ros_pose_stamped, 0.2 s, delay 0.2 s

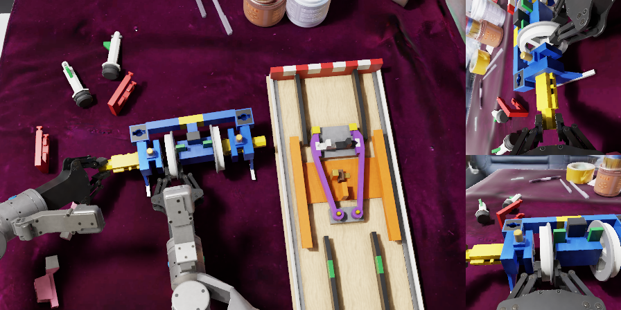R 437 135 65, 94 22 -27, 22 -97 0, 15. L 437 263 63, 64 -58 -51, -70 -16 -70, 18. Camera 126 13 1113, 32 2 -95, 6 -100 0
right_pose: {position: {x: 0.4366, y: 0.1345, z: 0.0651}, orientation: {x: -0.793, y: -0.089, z: -0.599, w: 0.069}}
right_gripper: {position: 0.0149}
left_pose: {position: {x: 0.4372, y: 0.2632, z: 0.0634}, orientation: {x: -0.577, y: 0.647, z: -0.495, w: 0.051}}
left_gripper: {position: 0.0179}

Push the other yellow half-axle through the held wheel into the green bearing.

right_pose: {position: {x: 0.4367, y: 0.1347, z: 0.0652}, orientation: {x: -0.793, y: -0.089, z: -0.599, w: 0.069}}
right_gripper: {position: 0.0000}
left_pose: {position: {x: 0.4391, y: 0.2507, z: 0.0636}, orientation: {x: -0.576, y: 0.648, z: -0.495, w: 0.049}}
left_gripper: {position: 0.0000}
